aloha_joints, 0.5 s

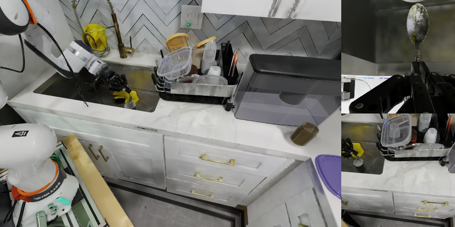R joints 56 23 -11 -119 -52 103 143, 473 201 216, 34 -79 -51, 92 39 0, 7. Camera 176 -466 782, 46 50 -73, 74 -67 0
[0.983, 0.398, -0.196, -2.074, -0.912, 1.806, 2.491, 0.08]

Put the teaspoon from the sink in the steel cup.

[0.971, 0.551, -0.173, -2.024, -0.906, 1.871, 2.573, 0.00]
